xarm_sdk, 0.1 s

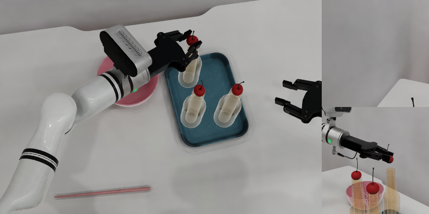R 375 -253 194, 58 75 -31, 79 -61 0, 35. L 510 -77 235, 47 -82 -32, -87 -48 -4, 24. Camera 120 57 1033, 31 -6 -95, -18 -98 0
right.set_servo_cartesian([374.5, -253.2, 193.9, -179.8, -72.0, 52.0])
right.set_gripper_position(482)
left.set_servo_cartesian([510.2, -77.1, 234.8, -172.9, -71.3, -67.8])
left.set_gripper_position(330)

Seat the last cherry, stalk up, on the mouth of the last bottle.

right.set_servo_cartesian([374.4, -253.2, 193.8, -179.8, -72.0, 52.0])
right.set_gripper_position(467)
left.set_servo_cartesian([511.6, -80.6, 227.8, -179.3, -73.1, -60.7])
left.set_gripper_position(275)
